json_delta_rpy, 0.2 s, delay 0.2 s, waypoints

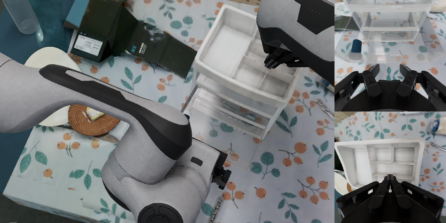R 578 -74 246, 8 23 -97, -16 -96 -24, 1. L 390 5 70, 63 -11 -77, -18 -98 -1, 54. Camera 111 6 862, 42 14 -90, 31 -95 0

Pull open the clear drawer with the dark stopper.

{"right": {"position": {"x": -15.0, "y": -2.0, "z": -25.8}, "rotation": {"roll": -1.0, "pitch": 2.4, "yaw": 1.3}, "grip": 0.00}, "left": {"position": {"x": -0.1, "y": -1.5, "z": -2.0}, "rotation": {"roll": -0.1, "pitch": 0.3, "yaw": 0.3}}}
